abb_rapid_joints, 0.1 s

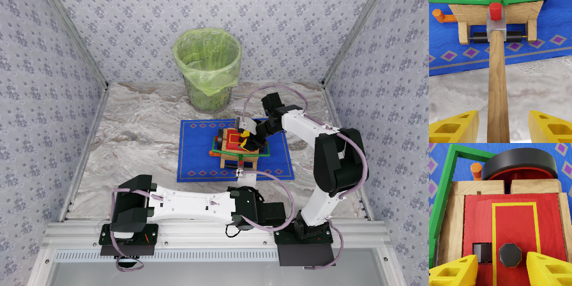R joints 15 103 69 -40 -35 -62, 338 -116 97, 8 61 -79, 99 -13 -1, 39. L joints -89 112 91 -62 -40 -79, 116 -88 138, 64 -8 -77, -13 -99 -1, 38. Camera -112 -2 853, 50 0 -87, 0 -100 -1
T_ROB_R: MoveAbsJ [14.7,102.9,69.2,-39.9,-35.0,-62.0], vmax, fine, tool0;
T_ROB_R: g_MoveTo 39.4;
T_ROB_L: MoveAbsJ [-88.8,112.1,91.0,-62.1,-39.5,-78.7], vmax, fine, tool0;
T_ROB_L: g_MoveTo 37.6;

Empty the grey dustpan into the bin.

T_ROB_R: MoveAbsJ [15.6,102.9,68.7,-38.3,-34.7,-61.1], vmax, fine, tool0;
T_ROB_R: g_MoveTo 32.5;
T_ROB_L: MoveAbsJ [-88.8,112.0,91.4,-63.3,-39.9,-79.0], vmax, fine, tool0;
T_ROB_L: g_MoveTo 37.3;
